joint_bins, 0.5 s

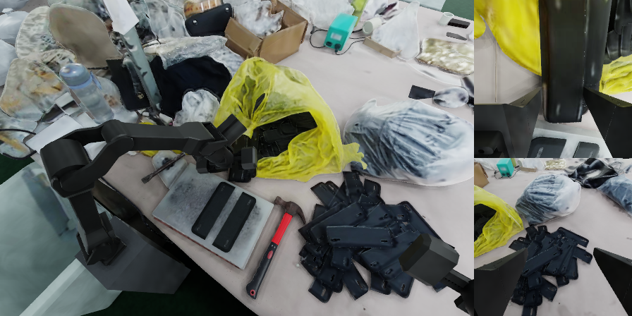R joints 0 69 74 -44 -1 0, 350 -306 290, 78 1 -63, 2 -100 0, 86. L joints -18 109 68 -26 3 -51, 398 169 28, 35 -17 -92, 48 -81 33, 50. Camera 106 -46 681, 43 30 -85, 57 -82 0

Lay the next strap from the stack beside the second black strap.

128 128 128 128 128 128 255 120 104 131 101 125 121 131
